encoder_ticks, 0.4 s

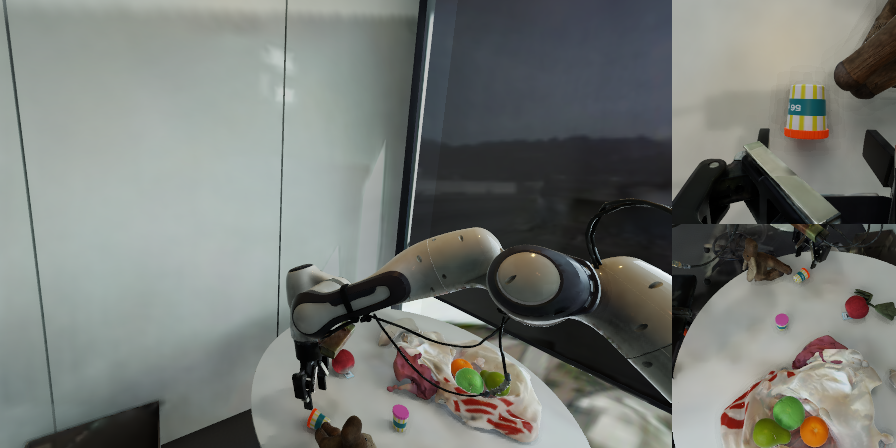R joints 10 54 30 -73 -28 108 -4, 604 344 87, -15 -14 -98, -73 68 1, 72. Camera 2 529 639, 94 -32 -14, -32 -95 7
2163,2664,2394,1222,1725,3281,2007,72

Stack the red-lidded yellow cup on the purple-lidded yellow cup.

2160,2685,2382,1192,1711,3323,2033,72
